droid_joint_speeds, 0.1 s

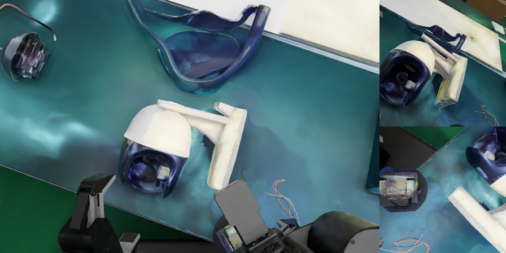R joints -14 -38 71 -132 -105 42 -89, 142 -33 121, 19 10 -98, 49 -87 0, 107. L joints 63 37 -10 -148 -50 22 -19, 211 157 180, 67 -37 -64, -74 -25 -63, 107. Camera 175 61 920, 19 0 -98, -1 -100 0

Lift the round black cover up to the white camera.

[0.00, 0.11, 0.09, 0.45, 0.39, 0.06, 0.45, 0.00, 0.00, 0.00, 0.00, 0.00, 0.00, 0.00, 0.00, 0.00]
